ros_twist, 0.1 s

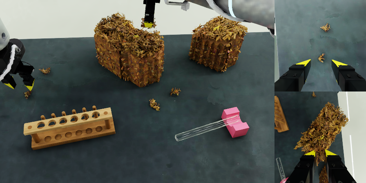R 786 -6 215, 12 9 -99, 99 -10 11, 19. L 673 408 58, 12 -2 -99, -15 -99 0, 51. Camera 90 17 692, 66 2 -75, 0 -100 -3

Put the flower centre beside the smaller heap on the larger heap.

right_twist: {linear: {x: 0.027, y: 0.074, z: -0.016}, angular: {x: 0.04, y: -0.04, z: -0.27}}
right_gripper: {position: 0.000}
left_twist: {linear: {x: 0.000, y: 0.000, z: 0.000}, angular: {x: 0.00, y: 0.00, z: 0.00}}
left_gripper: {position: 0.052}
